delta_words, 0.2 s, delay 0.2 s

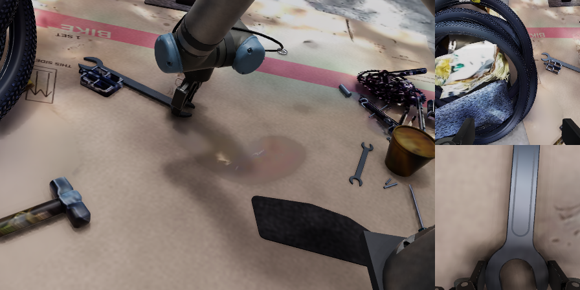R 48 685 906, -15 99 6, 39 0 92, 66. L -483 -40 621, 2 88 48, 100 0 -4, 87. Camera 708, 14 66 74, 98 -20 0

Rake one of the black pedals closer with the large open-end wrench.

R near 5 tipaway 0 close 41 L open 1
